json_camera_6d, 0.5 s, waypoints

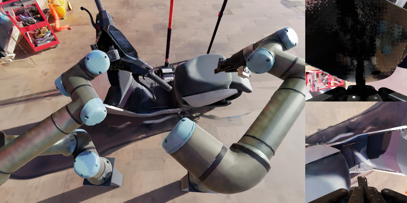R 333 -160 800, -41 18 89, -90 -25 -37, 0. L -272 -223 778, -30 -31 90, 24 89 39, 0. Camera 1568, -1 -54 -84
{"right": {"position": [0.333, -0.160, 0.800], "rotation": [-0.160, 0.951, -0.265, -0.896, -0.253, -0.366], "gripper": 0.000}, "left": {"position": [-0.272, -0.223, 0.778], "rotation": [0.924, -0.332, 0.190, 0.240, 0.890, 0.387], "gripper": 0.000}}

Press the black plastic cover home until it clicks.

{"right": {"position": [0.333, -0.160, 0.800], "rotation": [-0.160, 0.951, -0.264, -0.896, -0.253, -0.365], "gripper": 0.000}, "left": {"position": [-0.270, -0.225, 0.781], "rotation": [0.924, -0.332, 0.190, 0.241, 0.890, 0.387], "gripper": 0.000}}
